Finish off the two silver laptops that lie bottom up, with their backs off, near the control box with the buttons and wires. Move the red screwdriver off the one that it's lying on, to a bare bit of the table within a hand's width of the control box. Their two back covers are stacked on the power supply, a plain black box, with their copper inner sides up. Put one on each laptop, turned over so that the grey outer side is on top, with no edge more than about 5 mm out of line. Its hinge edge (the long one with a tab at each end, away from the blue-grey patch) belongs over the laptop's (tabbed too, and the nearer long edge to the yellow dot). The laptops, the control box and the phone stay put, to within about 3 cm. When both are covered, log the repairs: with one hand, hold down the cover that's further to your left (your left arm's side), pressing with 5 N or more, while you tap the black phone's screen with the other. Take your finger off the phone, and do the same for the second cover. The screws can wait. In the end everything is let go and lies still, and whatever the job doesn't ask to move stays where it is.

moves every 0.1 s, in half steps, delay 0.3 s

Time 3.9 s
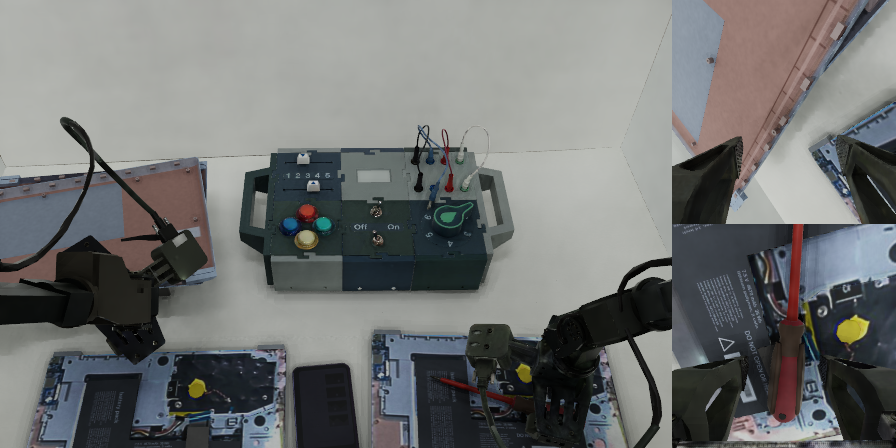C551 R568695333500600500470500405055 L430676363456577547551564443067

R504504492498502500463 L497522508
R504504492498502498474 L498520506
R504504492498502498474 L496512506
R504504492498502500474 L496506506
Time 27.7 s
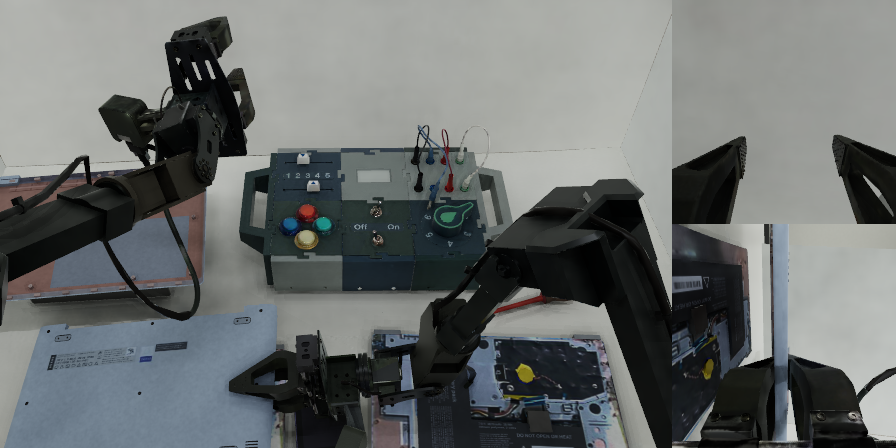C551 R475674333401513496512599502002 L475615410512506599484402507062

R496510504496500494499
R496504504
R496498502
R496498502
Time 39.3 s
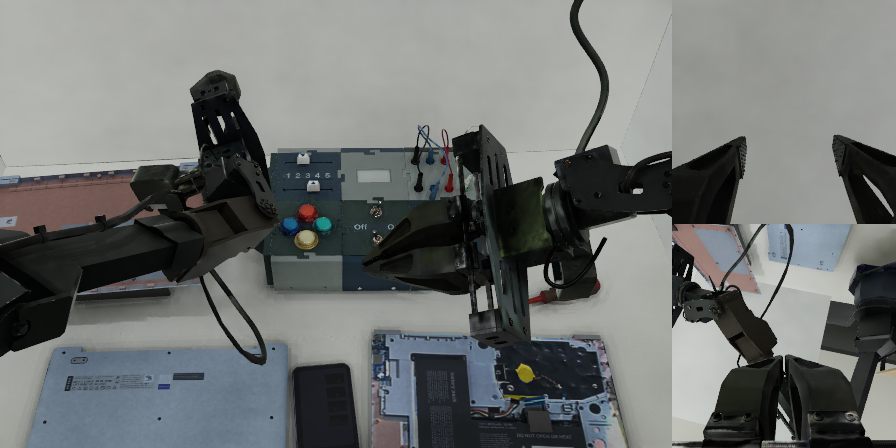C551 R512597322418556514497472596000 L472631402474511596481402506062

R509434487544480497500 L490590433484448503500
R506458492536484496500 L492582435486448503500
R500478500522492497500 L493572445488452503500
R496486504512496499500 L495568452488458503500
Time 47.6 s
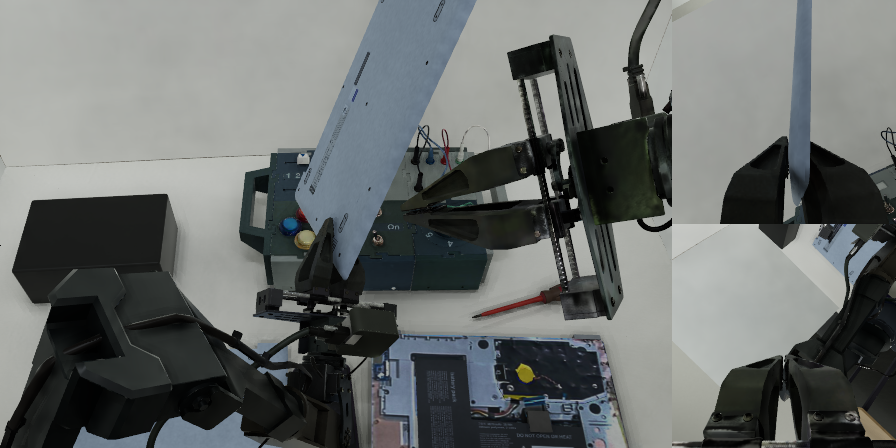C551 R516576316417552522477433571000 L505638361511462592587549510002

L566558446506536565499
L561564454506536565499
L552568463506536565499
L544568471508534565499
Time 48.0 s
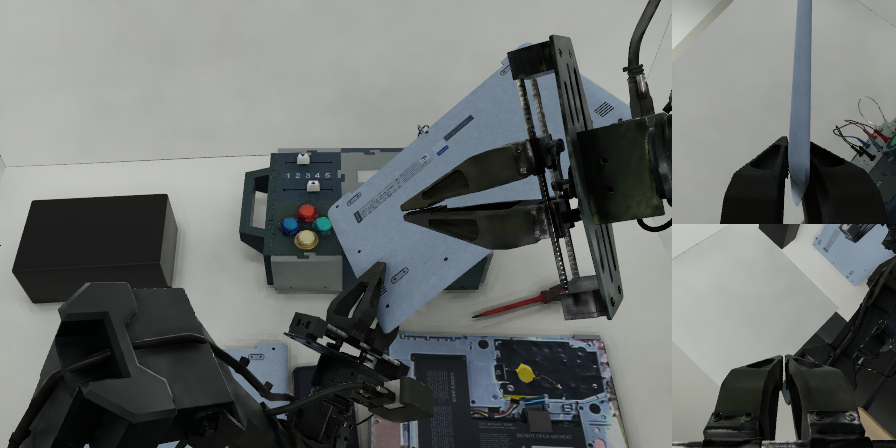C551 R516576316417552522477433571000 L518643350542469585560580500002

L526570476508532561499
L514568475511528555499
L498566470509524545499
L486564467508520537499
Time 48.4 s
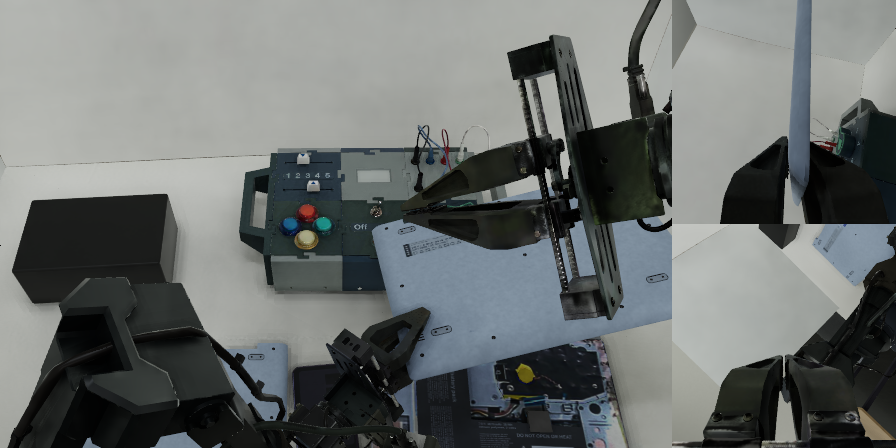C551 R516576316417552522477433571000 L528654343569487571522597496002

L478556467504514524499
L472546472501508514499
L477526485
L484514495
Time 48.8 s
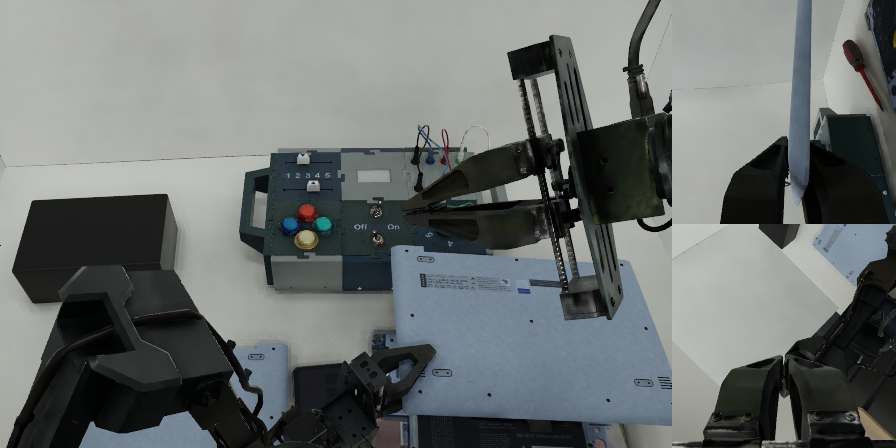C551 R516576316417552522477433571000 L529665337580503559495600502002

L490506501
L492506503
L492506503
L490506501
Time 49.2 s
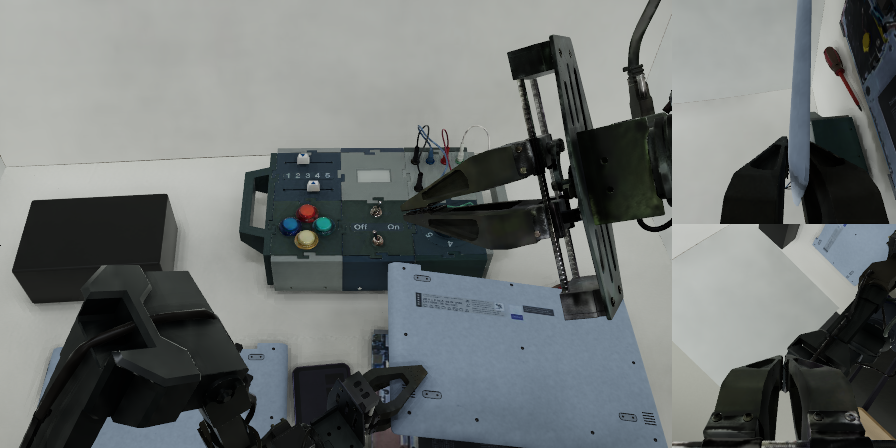C551 R516576316417552522477433571000 L527668334582505557491600504002

L492504503
L492504503
L492504503
L492504503
L492504503
L492504503
L492504501
L496502502
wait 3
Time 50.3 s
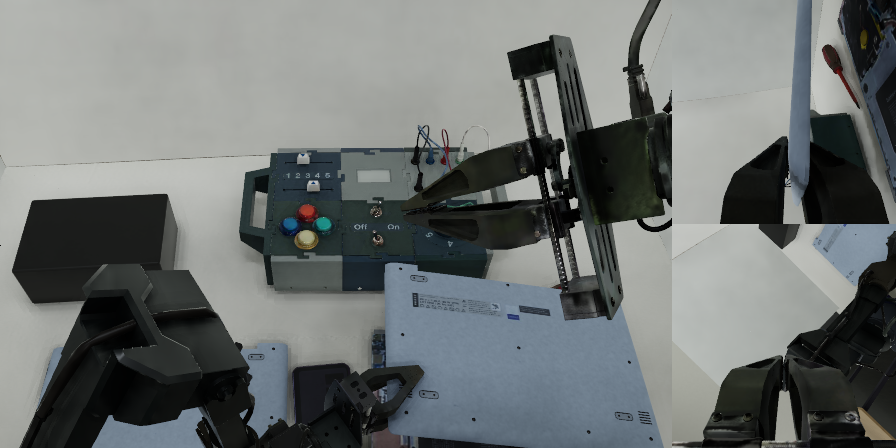C551 R516576316417552522477433571000 L527669334582506557491599503002

L496516496502500506499
L495530492505500514499
L495534490507502518499
L495528490507502516499
L499522482503502510499
L502518474
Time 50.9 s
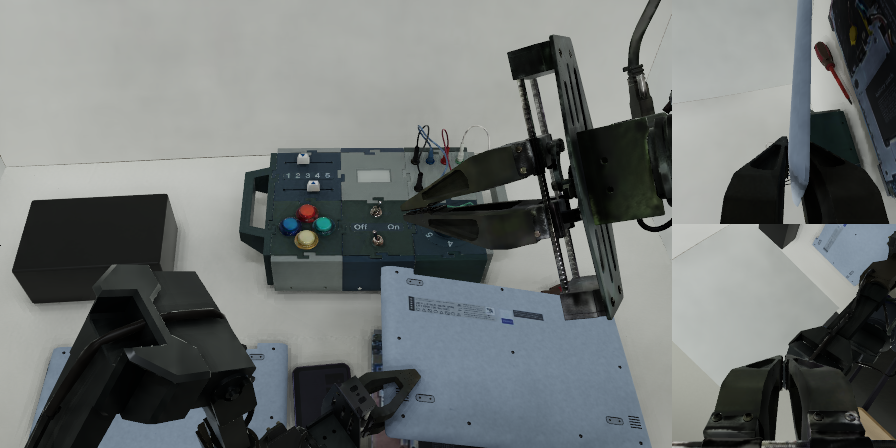C551 R516576316417552522477433571000 L526672334581509558486599505002

L506514470
L506510470
L504510476
L503508480
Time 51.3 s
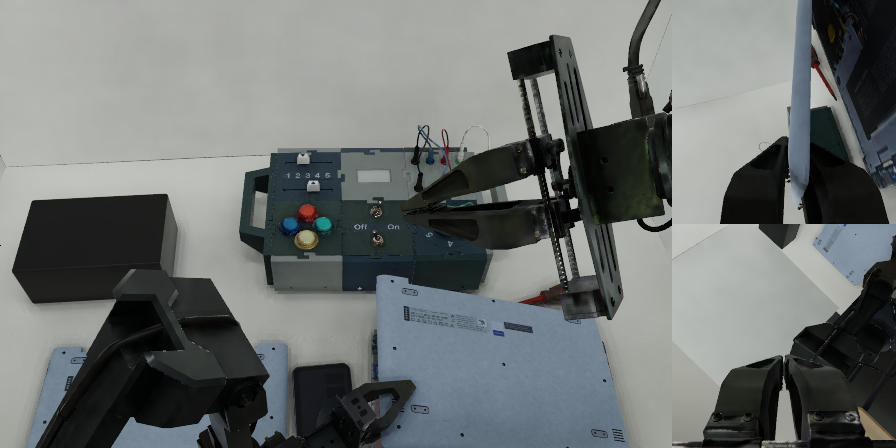C551 R516576316417552522477433571000 L525675332580512558481598506002

L501506488
L501502492
L500500494
L502500494
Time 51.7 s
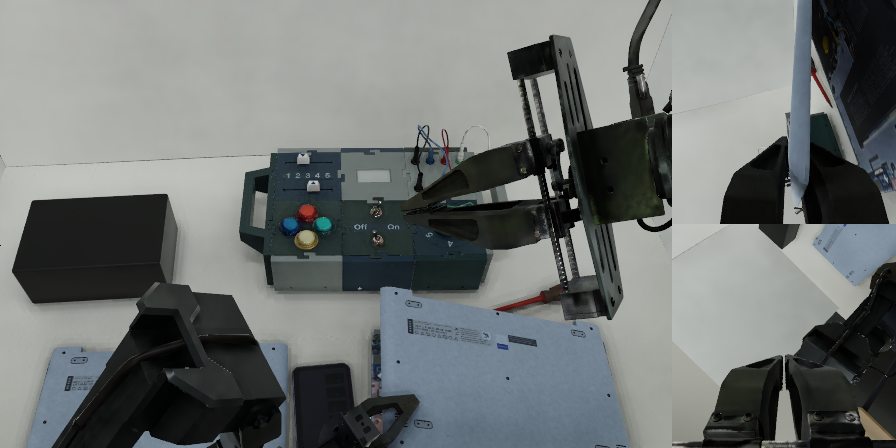C551 R516576316417552522477433571000 L526677329581512558480598507002

L502500494
L502500494
L502500494
L502500494
L502500494
L502500494
L502500494
L502500494
L502500494
L502500496
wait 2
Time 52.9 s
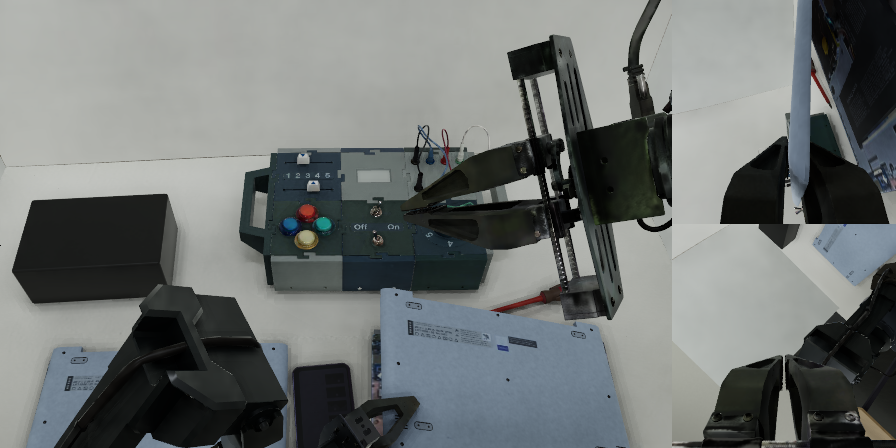C551 R516576316417552522477433571000 L526677329581512558480598507002

hold
L500502502
L502502502
L502504502
L502504504500502500499
L502504502
L502502504
L499500508
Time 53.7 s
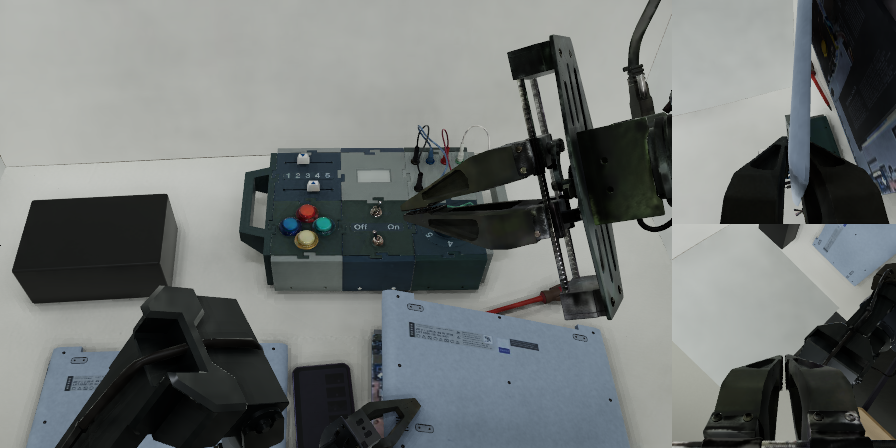C551 R516576316417552522477433571000 L526677328581512557480598507002

L499500508
L499500508
L499500508
L499500508
